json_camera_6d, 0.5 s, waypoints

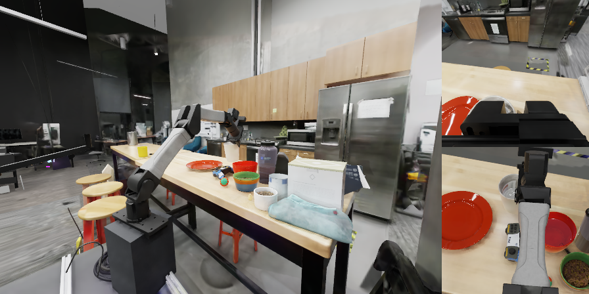R 110 -7 1004, 43 44 79, 84 13 -53, 7. Camera 292, -3 -99 -13
{"arm": {"position": [0.110, -0.007, 1.004], "rotation": [0.334, -0.891, 0.309, 0.837, 0.129, -0.532], "gripper": 0.007}}

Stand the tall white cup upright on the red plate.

{"arm": {"position": [-0.056, -0.011, 1.099], "rotation": [0.184, -0.911, 0.370, 0.963, 0.091, -0.255], "gripper": 0.000}}
